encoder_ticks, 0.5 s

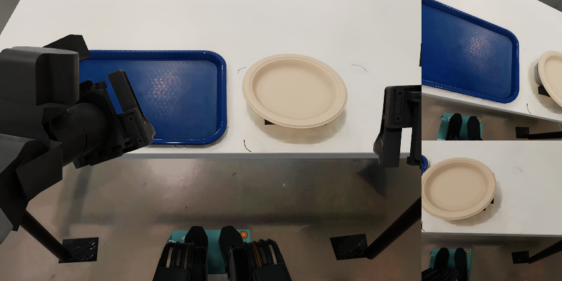R joints 0 73 71 -39 1 -1, 342 -250 214, 75 -1 -66, 1 -100 2, 73. L joints -12 78 69 -29 0 -28, 372 148 203, 77 -17 -61, 9 -93 37, 69. Camera 60 24 625, 59 0 -81, -1 -100 -1
2052,2877,2855,1599,2060,2036,73,1909,2936,2833,1720,2050,1732,69

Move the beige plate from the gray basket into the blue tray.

2052,2877,2855,1599,2060,2036,73,1836,3024,2772,1886,2052,1489,62
